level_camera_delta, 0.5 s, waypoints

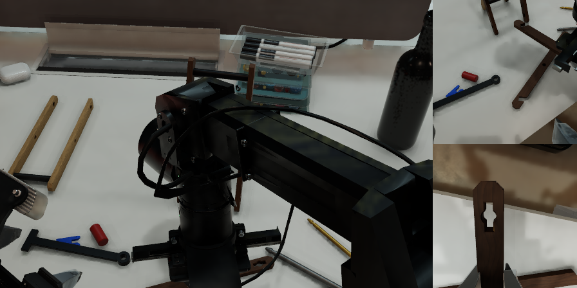R -7 558 324, 3 97 -23, -99 0 -15, 18. L -184 457 309, 44 62 65, 82 1 -57, 88. Camera 625, 0 69 72, 100 0 0

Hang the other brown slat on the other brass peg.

R511481516505565515482 L500500500500500500500
